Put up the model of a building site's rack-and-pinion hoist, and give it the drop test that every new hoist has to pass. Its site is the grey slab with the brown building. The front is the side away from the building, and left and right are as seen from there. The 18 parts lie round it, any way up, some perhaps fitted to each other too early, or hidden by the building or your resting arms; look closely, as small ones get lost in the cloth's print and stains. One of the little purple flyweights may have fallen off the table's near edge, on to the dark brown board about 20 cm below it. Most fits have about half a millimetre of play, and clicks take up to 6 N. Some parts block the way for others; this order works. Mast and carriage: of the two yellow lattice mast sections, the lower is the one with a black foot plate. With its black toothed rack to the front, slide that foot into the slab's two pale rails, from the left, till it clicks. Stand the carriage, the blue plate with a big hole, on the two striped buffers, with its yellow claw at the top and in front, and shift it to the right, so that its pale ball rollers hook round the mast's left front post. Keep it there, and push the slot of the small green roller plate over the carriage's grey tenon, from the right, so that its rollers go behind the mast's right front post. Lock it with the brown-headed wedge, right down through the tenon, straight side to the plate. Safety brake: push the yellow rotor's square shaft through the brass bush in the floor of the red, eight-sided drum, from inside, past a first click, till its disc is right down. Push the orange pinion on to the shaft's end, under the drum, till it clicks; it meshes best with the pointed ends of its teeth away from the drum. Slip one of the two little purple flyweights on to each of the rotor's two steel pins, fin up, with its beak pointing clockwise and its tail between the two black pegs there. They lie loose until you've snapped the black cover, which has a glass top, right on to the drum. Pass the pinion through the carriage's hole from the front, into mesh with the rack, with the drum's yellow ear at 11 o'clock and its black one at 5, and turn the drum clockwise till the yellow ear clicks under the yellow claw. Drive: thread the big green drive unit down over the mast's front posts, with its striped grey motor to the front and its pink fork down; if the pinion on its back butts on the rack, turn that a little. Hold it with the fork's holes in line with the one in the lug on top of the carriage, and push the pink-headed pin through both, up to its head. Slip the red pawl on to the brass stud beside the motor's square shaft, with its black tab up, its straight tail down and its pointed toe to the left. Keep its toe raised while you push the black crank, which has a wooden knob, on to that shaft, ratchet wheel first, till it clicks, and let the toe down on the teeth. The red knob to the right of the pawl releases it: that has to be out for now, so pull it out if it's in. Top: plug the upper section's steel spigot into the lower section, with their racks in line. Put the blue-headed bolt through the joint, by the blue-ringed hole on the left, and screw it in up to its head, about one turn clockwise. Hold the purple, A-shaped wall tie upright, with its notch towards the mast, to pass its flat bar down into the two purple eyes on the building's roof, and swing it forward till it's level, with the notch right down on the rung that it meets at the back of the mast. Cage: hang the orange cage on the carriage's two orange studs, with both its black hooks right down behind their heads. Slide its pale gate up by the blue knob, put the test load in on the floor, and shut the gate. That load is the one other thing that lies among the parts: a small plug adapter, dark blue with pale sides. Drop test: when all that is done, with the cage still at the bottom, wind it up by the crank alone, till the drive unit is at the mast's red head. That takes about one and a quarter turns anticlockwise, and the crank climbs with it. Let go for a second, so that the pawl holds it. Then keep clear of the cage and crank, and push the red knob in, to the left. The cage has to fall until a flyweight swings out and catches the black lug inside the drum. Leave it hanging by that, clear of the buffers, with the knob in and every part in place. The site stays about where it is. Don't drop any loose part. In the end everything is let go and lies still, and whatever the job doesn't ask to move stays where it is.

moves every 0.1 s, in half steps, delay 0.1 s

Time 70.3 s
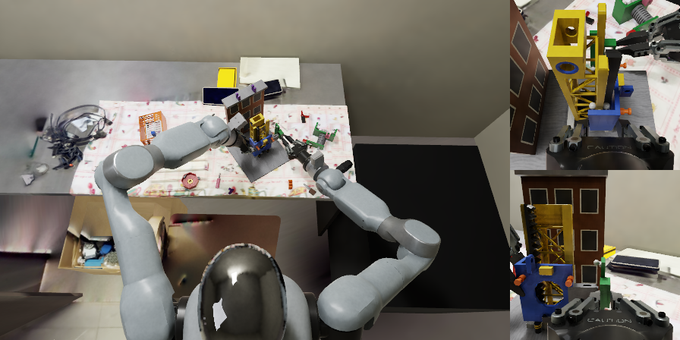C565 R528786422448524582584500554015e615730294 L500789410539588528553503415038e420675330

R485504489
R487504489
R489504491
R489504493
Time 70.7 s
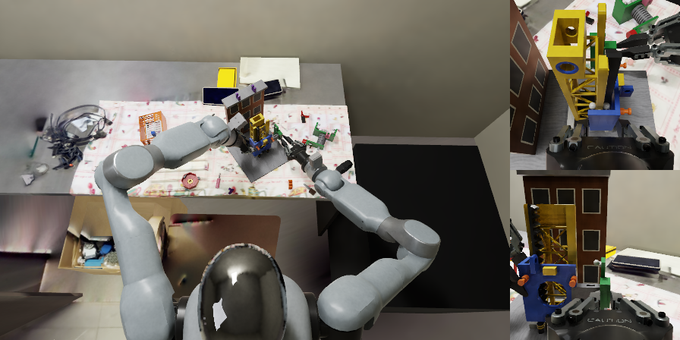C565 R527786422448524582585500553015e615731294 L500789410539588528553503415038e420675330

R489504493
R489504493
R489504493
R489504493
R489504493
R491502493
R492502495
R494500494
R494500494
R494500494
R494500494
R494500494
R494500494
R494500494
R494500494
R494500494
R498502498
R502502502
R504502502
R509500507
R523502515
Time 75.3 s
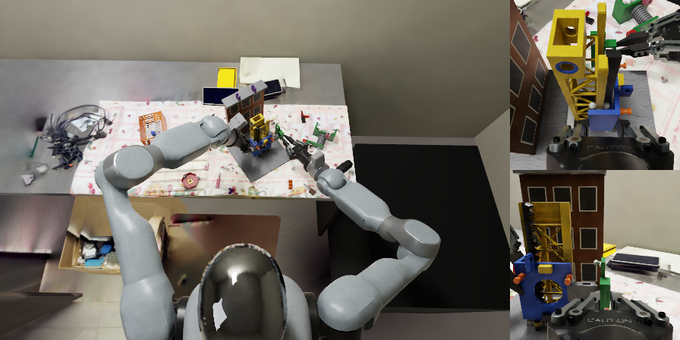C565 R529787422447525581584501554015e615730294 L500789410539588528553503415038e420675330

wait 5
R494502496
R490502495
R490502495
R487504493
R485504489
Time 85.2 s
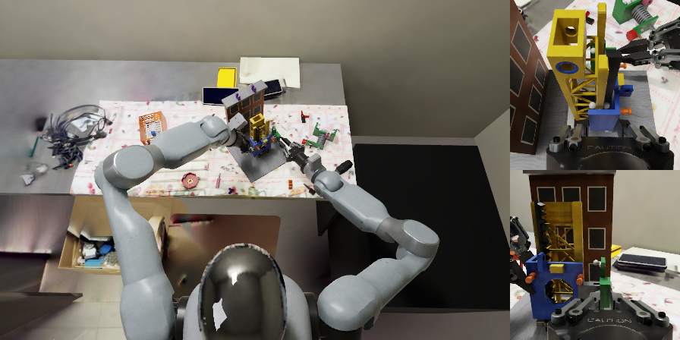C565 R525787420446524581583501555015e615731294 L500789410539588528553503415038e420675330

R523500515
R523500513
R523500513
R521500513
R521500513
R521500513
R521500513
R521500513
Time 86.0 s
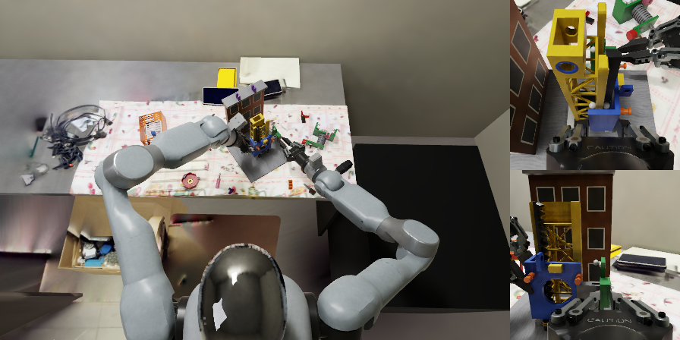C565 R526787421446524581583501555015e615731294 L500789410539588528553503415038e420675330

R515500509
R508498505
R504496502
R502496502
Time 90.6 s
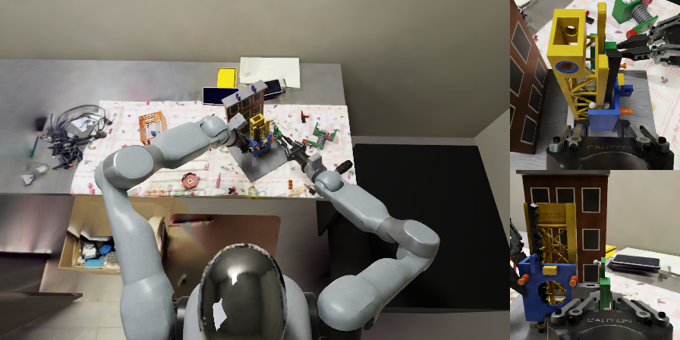C565 R527787422449524582585500553015e615731294 L500789409539588528553503415038e420675330

R506504504
R515500509
R523500513498502500490
R521500513
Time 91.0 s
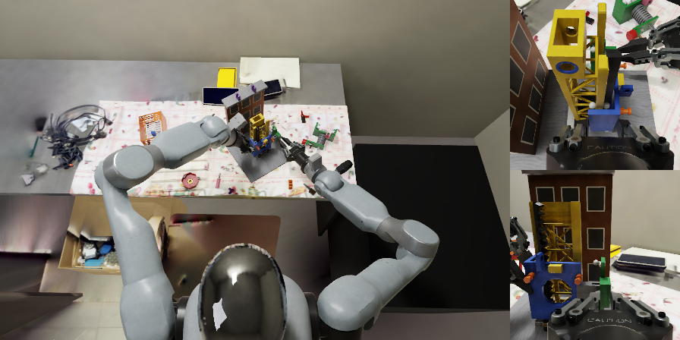C565 R525787421446524581583502555015e615731294 L500789410539588528553503415038e420675330

R521500513
R521500513
R521500513
R521500511
R521500511
R521500511
R519500511
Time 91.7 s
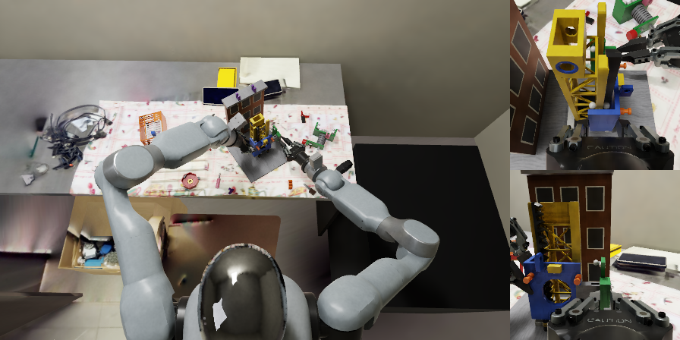C565 R526787421446525580583502556015e615731294 L500789410539588528553503415038e420675330

R516500507
R514500507
R514500507
R514500507
R514500507
R513500507
R510500505
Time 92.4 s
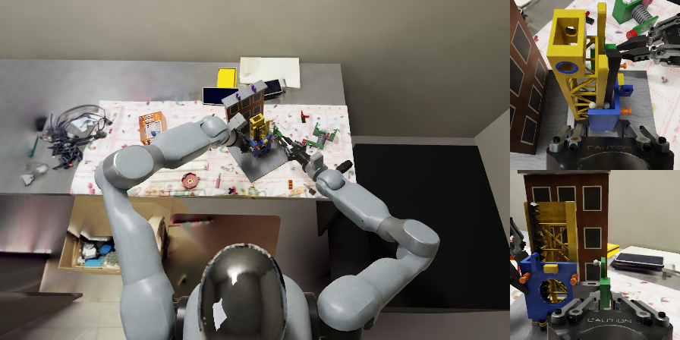C565 R527788422447525581584502555015e615731294 L500789410539588528553503415038e420675330

R502496502
R502496502
R502496502
R502496502
R502496502
R502496502
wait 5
R496500498
R492498497
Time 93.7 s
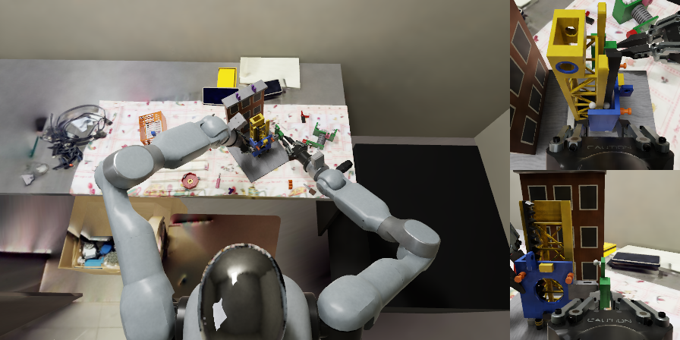C565 R528788422447525581584501554015e615731294 L500789410539588528553503415038e420675330

R492500497
R494502496
R496502498
R496502498
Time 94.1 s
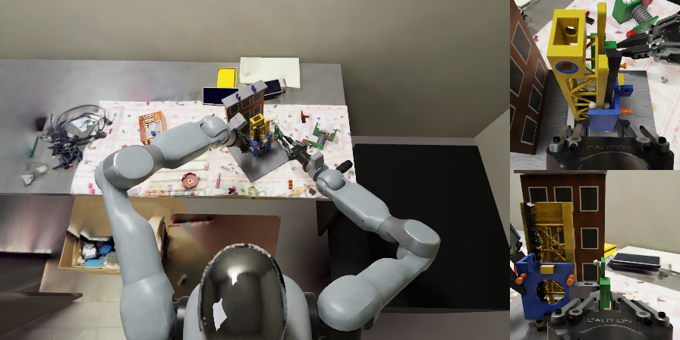C565 R528787422448525581584502554015e615731294 L500789410539588528553503415038e420675330

R496502498
R496502498
R496502498
R496502498
R498502498
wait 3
R498502496
R496502496
R494502496
R494504494
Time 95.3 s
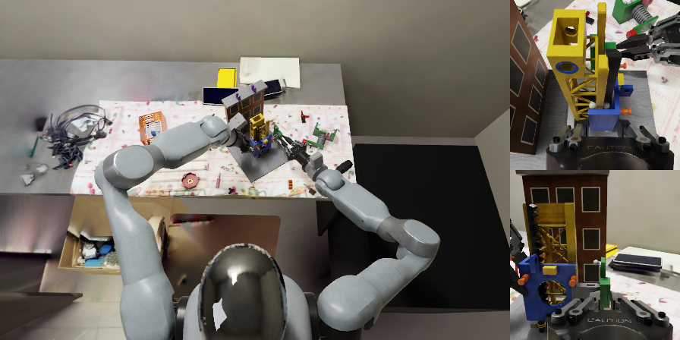C565 R527787422448525581584501554015e615731294 L500789410539588528553503415038e420675330

R493504492
R491504493
R492502495
R494502494
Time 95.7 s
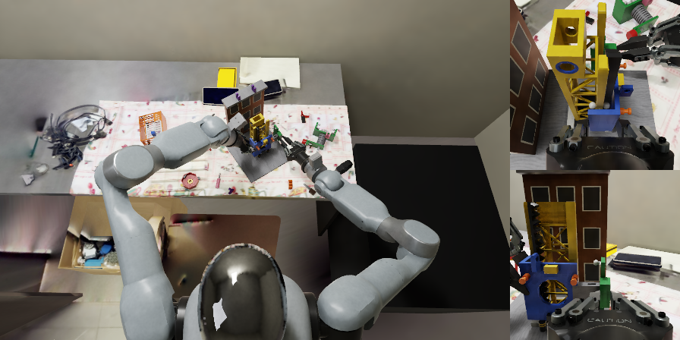C565 R527787421448525582585501553015e615731294 L500789410539588528553503415038e420675330

R494502494
R494502496
hold
hold
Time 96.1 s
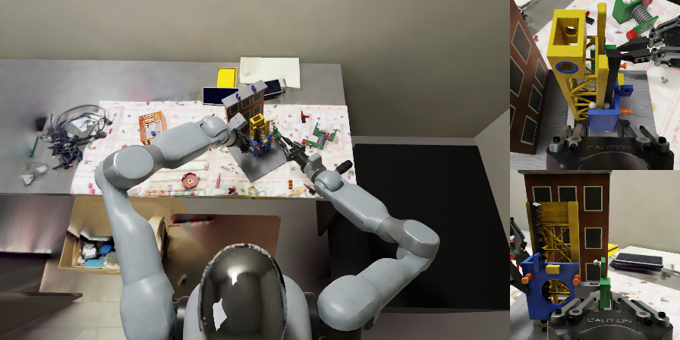C565 R526787421448525582584501554015e615731294 L500789410539588528553503415038e420675330

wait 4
R492502495
R485500489
R481500485
R481500487
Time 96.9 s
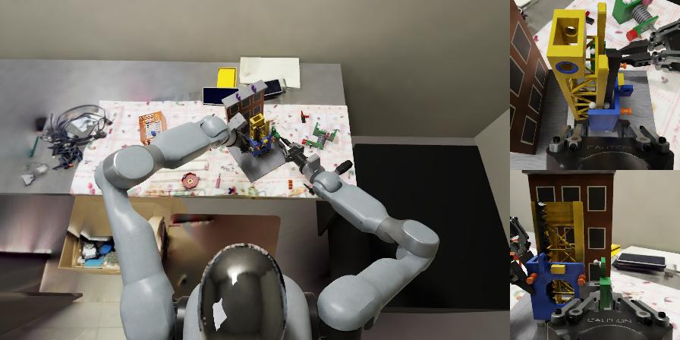C565 R524787420448525581584501554015e615731294 L500789410539588528553503415038e420675330

R485502491
R487502493
R489500493500502500490
R489500493
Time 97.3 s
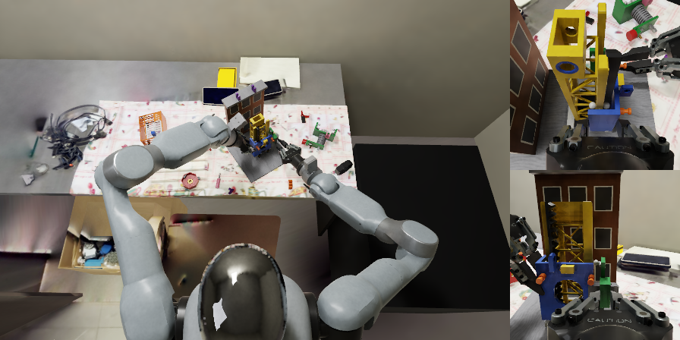C565 R522787418448525582584501554015e615732294 L500789410539588528553503415038e420675330

R487500491
R491500493
R494502496
hold
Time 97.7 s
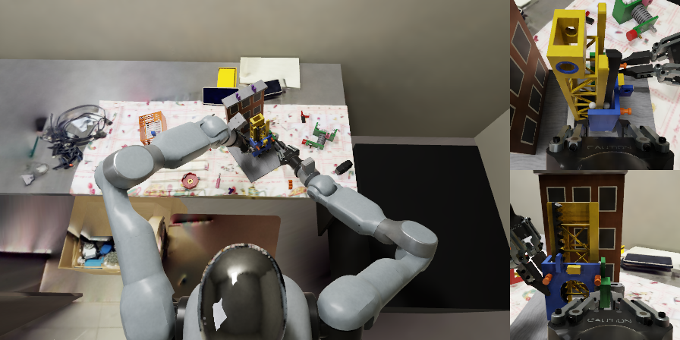C565 R520787417448525582585501553015e615732294 L500789410539588528553503415038e420675330

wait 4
R500500498500500500514
R500498500500500500510
R500498500500500500508
hold
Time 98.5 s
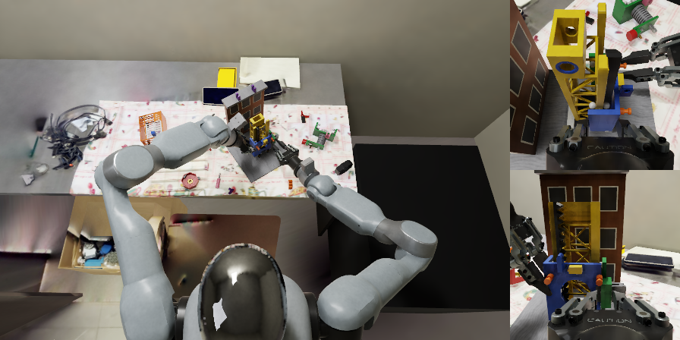C565 R519787417448525582585501553024e615732294 L500789410539588528553503415038e420675330

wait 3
R508498495
R509496489
R511496487
R509496487
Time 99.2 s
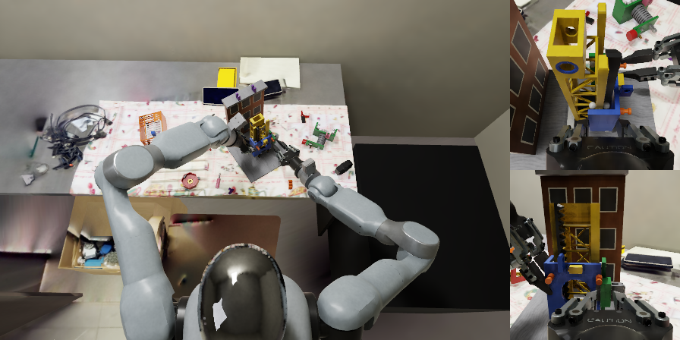C565 R520787415448525582585501553024e616731293 L500789410539588528553503415038e420675330

R509496487
R509496487
R507498491
R506500496
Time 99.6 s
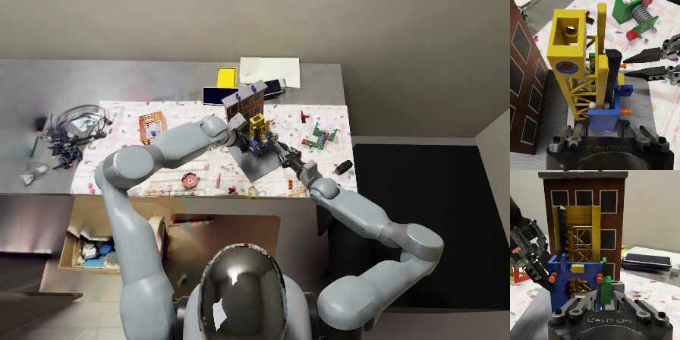C565 R522786413448525582585501553024e617730291 L500789410539588528553503415038e420675330

hold
hold
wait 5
R519506479494496494515
R537512455489494491515
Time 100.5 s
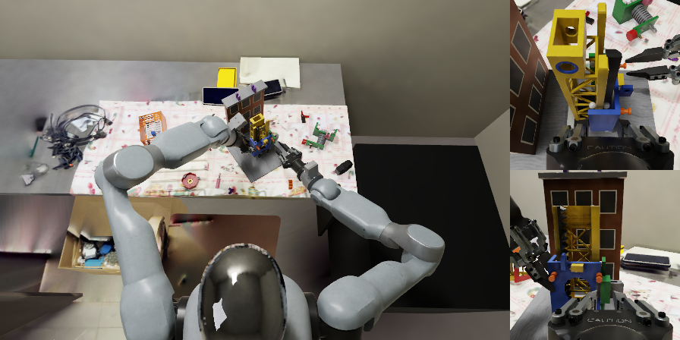C565 R523786412448526581584501554026e618729290 L500789410539588528553503415038e420675330

R547508449487494489510
R538508445487492489500
R539504447487490489500
R541508447487492489500
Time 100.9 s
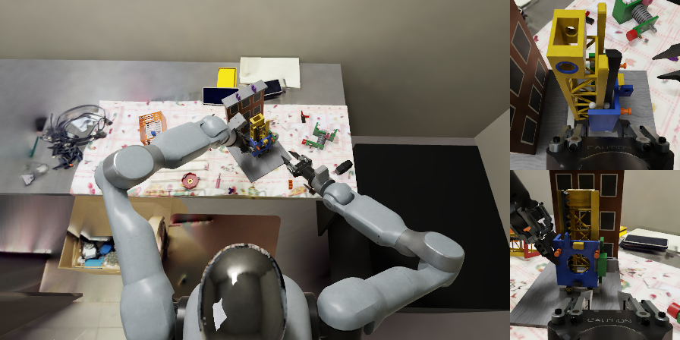C565 R532790401447538576582500558038e625721282 L500789410539588528553503415038e420675330

R543506449489492489500
R540508445487490489500
R543508449487492489500
R541506449487492489500
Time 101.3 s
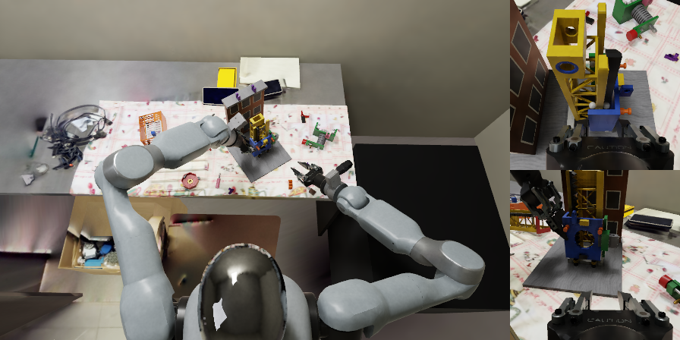C565 R542792389446549568578499563038e630713274 L500789410539588528553503415038e420675330

R540508445487492489500
R543506449489494489500
R543508449487492489500
R541508447487492489500
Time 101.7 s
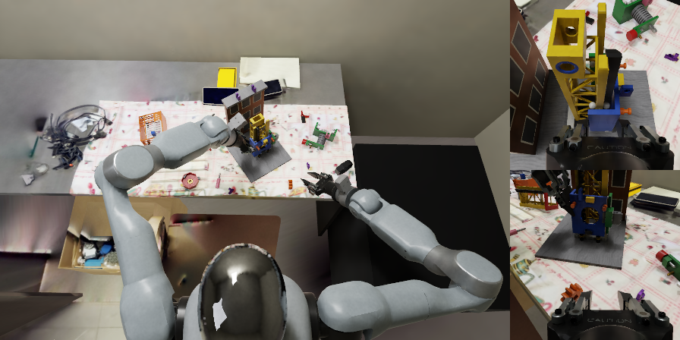C565 R551794378447560560574499567038e633706266 L500789410539588528553503415038e420675330

R541506455489494491500
R524504470494496494500
R521504479494496494500
R518504475494494494500
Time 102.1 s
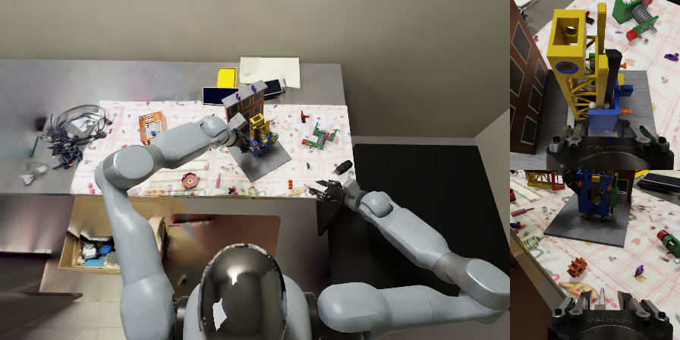C565 R558796370449567553572499570038e634702261 L500789410539588528553503415038e420675330

R521502479496496494500
R517502481496498496500
R511500485496498496500
R509500487
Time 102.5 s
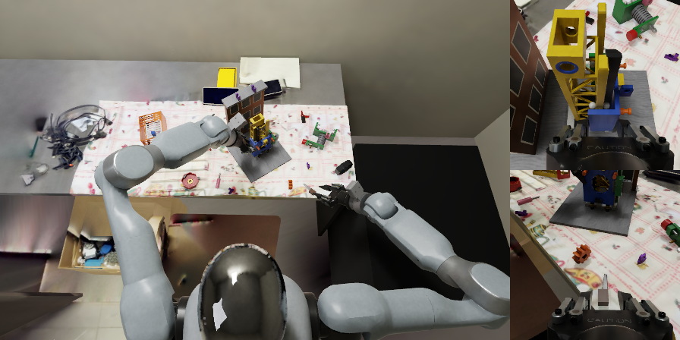C565 R562797365450571550570499571038e635700258 L500789410539588528553503415038e420675330

R507500489498498498500
R509500489
R509500491496498498500
R509500491
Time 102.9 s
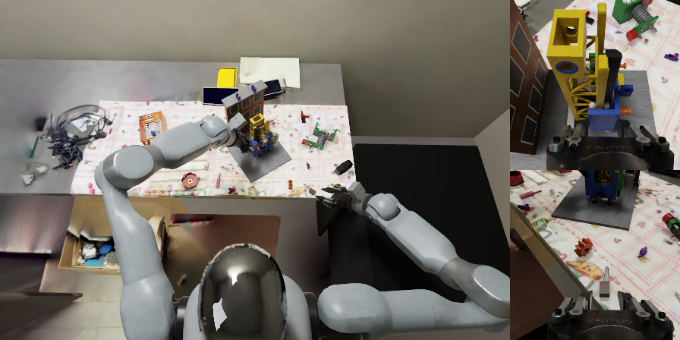C565 R564798362450573547569500572038e635699257 L500789410539588528553503415038e420675330

R506498498
hold
hold
hold
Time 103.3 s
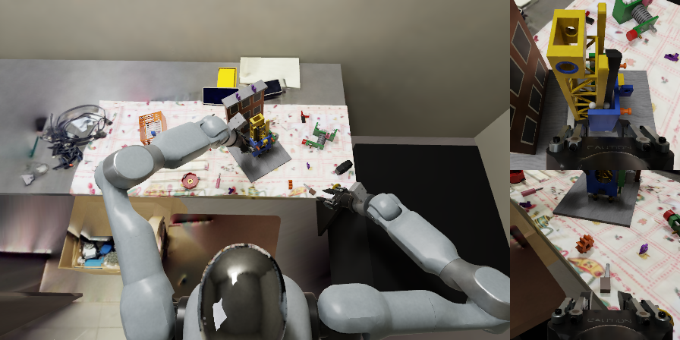C565 R564798361451573546569500573038e635699257 L500789410539588528553503415038e420675330

R491512511500500498500
R485524519
R481526517
R491520513498500498500
R493518509
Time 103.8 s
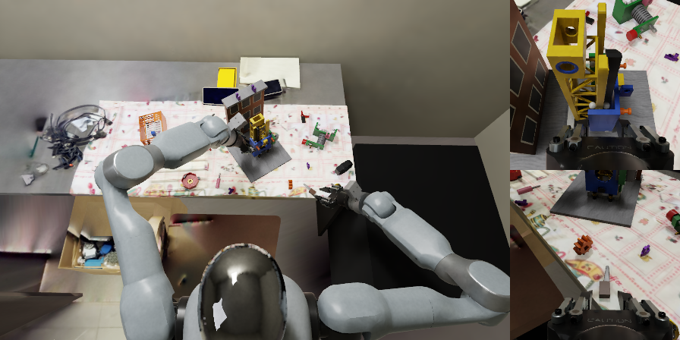C565 R562801364451574546569500573038e634701260 L500789410539588528553503415038e420675330

R493514509
R493514509
R492514507
R494514506
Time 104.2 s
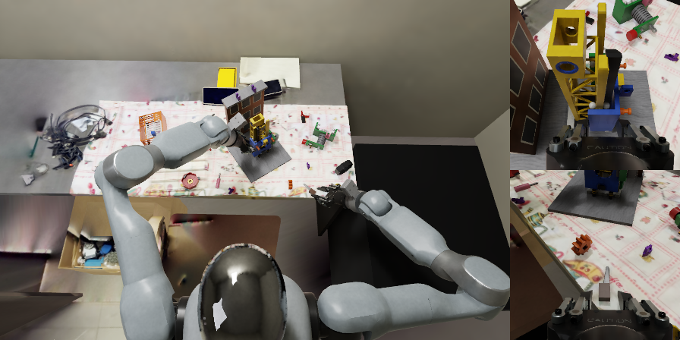C565 R560804366451574546569500573038e634703263 L500789410539588528553503415038e420675330

R494514506
R494512504
R496506500
hold
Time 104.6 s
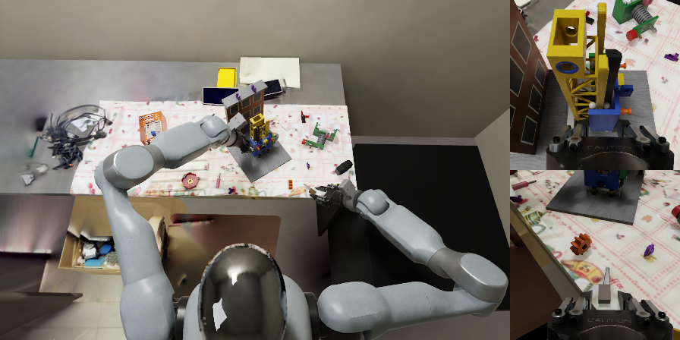C565 R559806367451574546569500573038e633705265 L500789410539588528553503415038e420675330

hold
hold
R500502500500500500461
R500502500500500500462
R500502500500500500474
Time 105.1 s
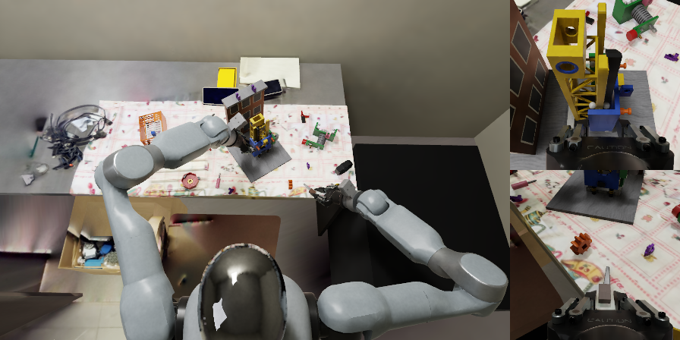C565 R559806367451574546569500573022e633705265 L500789410539588528553503415038e420675330

R500502500500500500484
R500502500500500500484
R500502500500500500484
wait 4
R498480500502498498490
R498458502502496496490
R491452517509484489490
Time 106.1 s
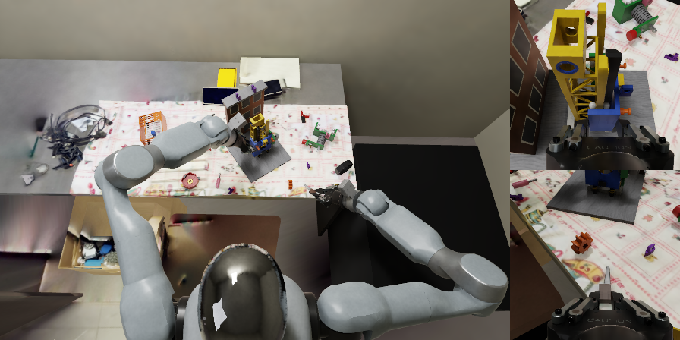C565 R559805366452575545568499573017e633705265 L500789410539588528553503415038e420675330

R482458531519474485490
R476464532519472483490
R476464530519472481490
R476462532519470481490
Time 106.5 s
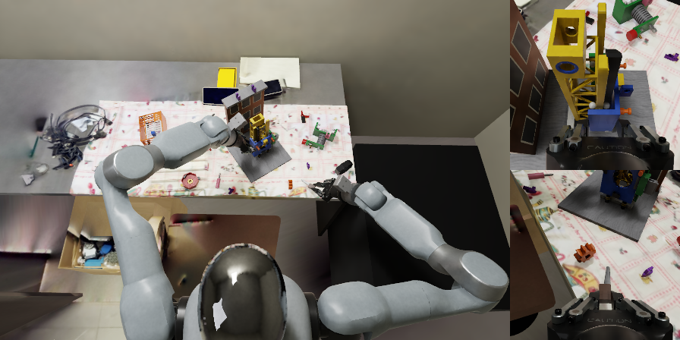C565 R557799371454576545553483583017e633704267 L500789410539588528553503415038e420675330

R478464530517470483490
R478464534519472483490
R480464533519472483490
R478464532519470483490
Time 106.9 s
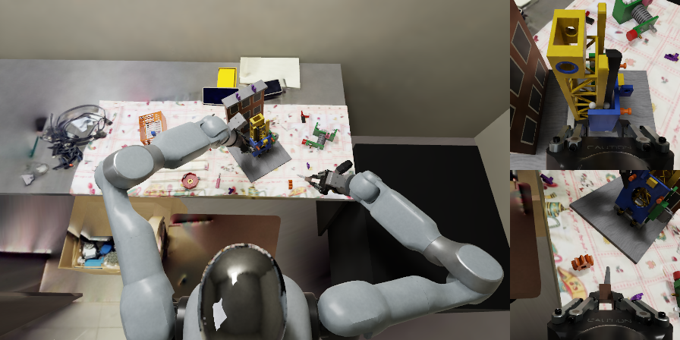C565 R553793376455577545530466589017e632705272 L500789410539588528553503415038e420675330

R482466531519472481490
R482468529517472481490
R480468527517472481490
R480468529519472481490
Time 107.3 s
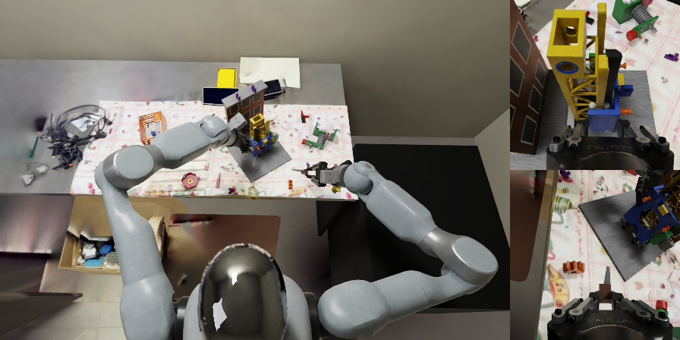C565 R550788382457578545505452588017e630706277 L500789410539588528553503415038e420675330

R480470527517470481490
R482470527517472481490
R482470529519472481490
R480472527517470481490
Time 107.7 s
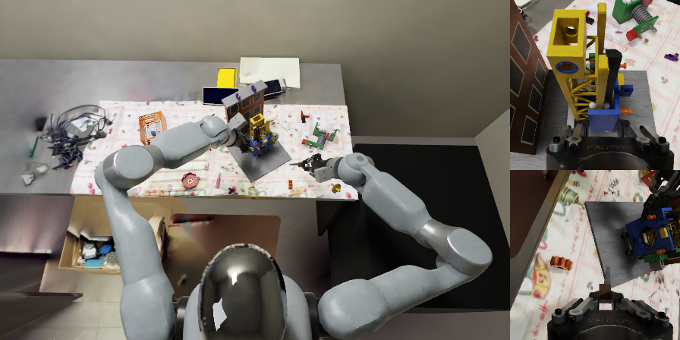C565 R546783388459579546479442579017e628705283 L500789410539588528553503415038e420675330

R482472527517472481490
R484472529517472481490
R482474527517472481490
R482474529517472481490
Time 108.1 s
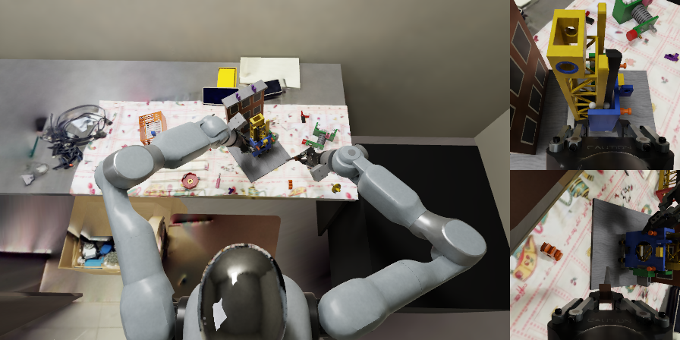C565 R543778394461579547454439564017e626704289 L500789410539588528553503415038e420675330

R482476527517472481490
R484476529519472481490
R484476527517472481490
R484478527517472481490
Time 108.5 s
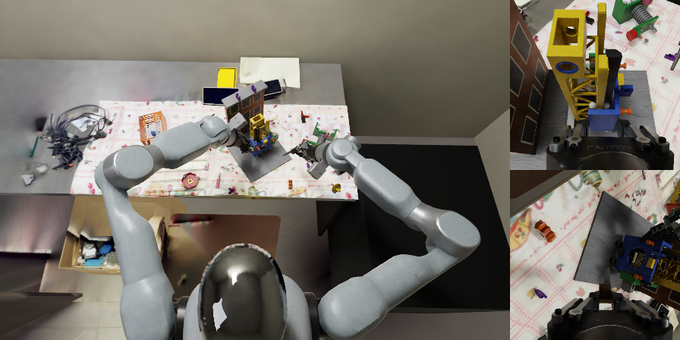C565 R539774399462578549433440544017e623703294 L500789410539588528553503415038e420675330

R484478529519472481490
R482480527517472481490
R482480527517472481490
R482482529519472481490
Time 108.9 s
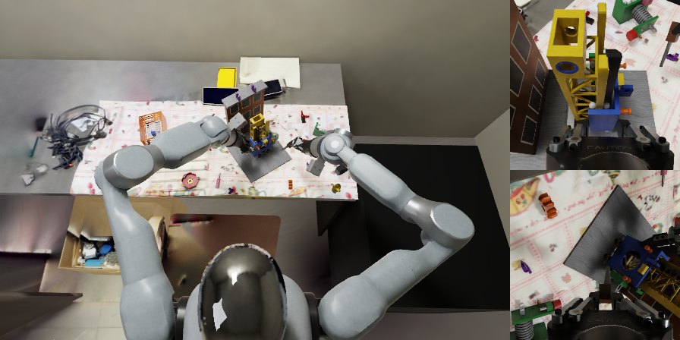C565 R535771405463578551418447521017e620702299 L500789410539588528553503415038e420675330

R484484529517472481490
R482486527517472481490
R484486529519472481490
R484490525517472481490
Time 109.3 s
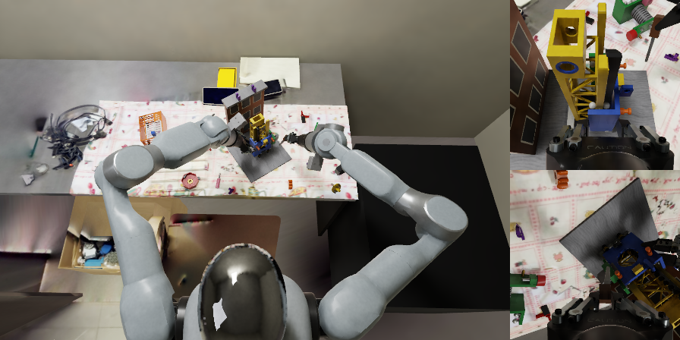C565 R531769411463577553409459496017e617701303 L500789410539588528553503415038e420675330

R484490527517474481490
R484492529517472481490
R484494527517472481490
R488494527517476481490
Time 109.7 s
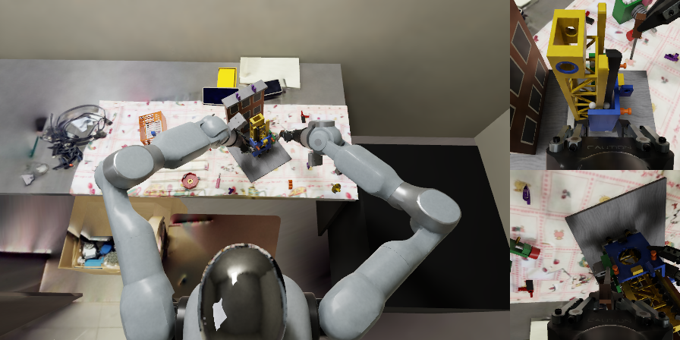C565 R527768416463575554407475471017e614699307 L500789410539588528553503415038e420675330

R487496521513480485490e485470519
R489496517509482489490e485464517
R499494514507492491490
R499494512506494494490
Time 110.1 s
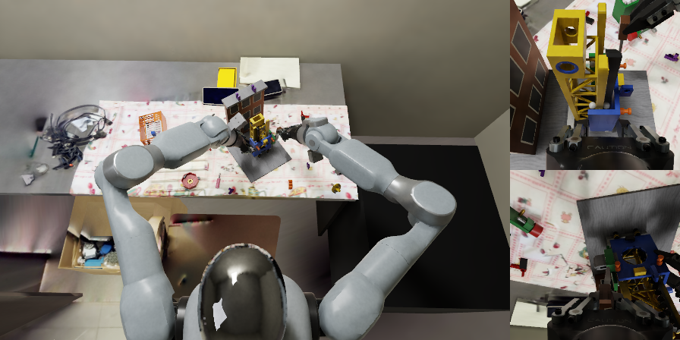C565 R525768420463575555411487457017e611695311 L500789410539588528553503415038e420675330

R493496513508488493490
R493496514509488491490
R495498514509488491490e487468513
R493494511506490494490e487464511
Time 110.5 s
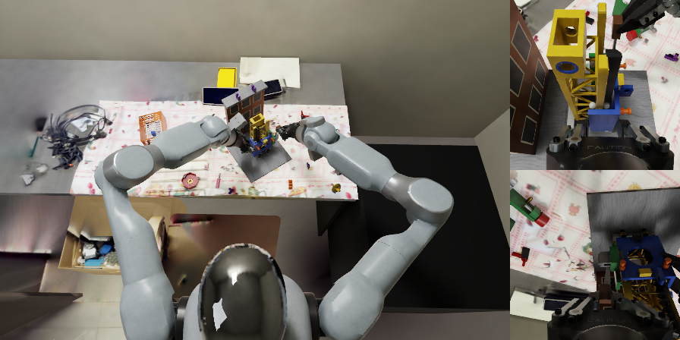C565 R523769421462574556414495449017e610694312 L500789410539588528553503415038e420675330

R503492510504496496490
R500492506
R500494502
R500494502
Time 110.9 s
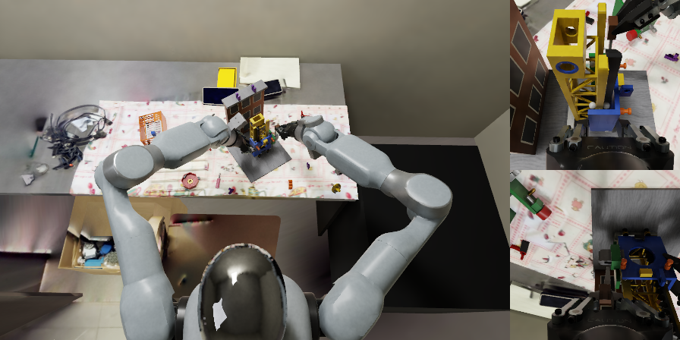C565 R523769423462574556416498446017e608690314 L500789410539588528553503415038e420675330

R500494502
R500494502
R502496502
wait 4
R500504498
R500510498498502498490
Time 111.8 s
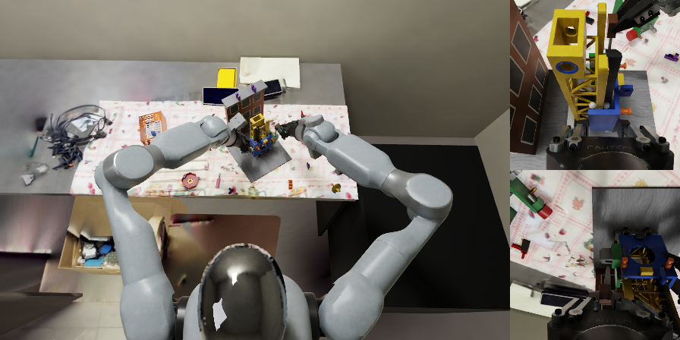C565 R523768423462573556416498446017e608690314 L500789410539588528553503415038e420675330

R500516496
R498512496
R500510496e496490504
R500506498e496488502
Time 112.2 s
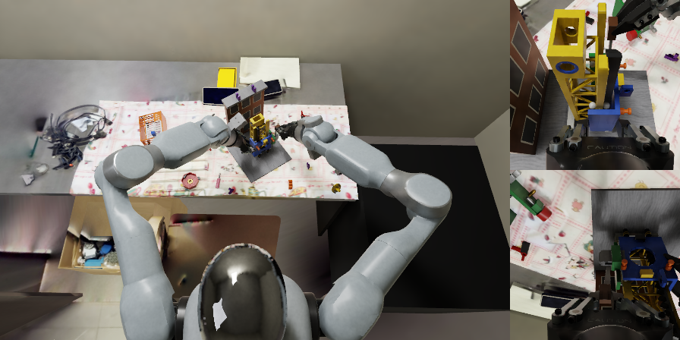C565 R523770423463574556415498447017e608690314 L500789410539588528553503415038e420675330

hold
hold
R496502498
R496500498
hold
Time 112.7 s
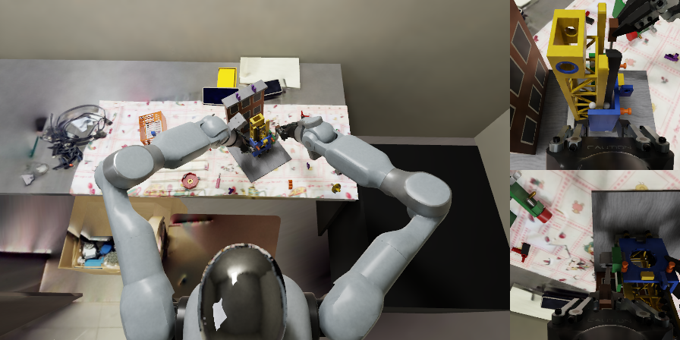C565 R523770422463574556415498447017e608689314 L500789410539588528553503415038e420675330

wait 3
R500502500
R498502498
R498508498
R500514498
R500518498e492490505
R502520498e492488507
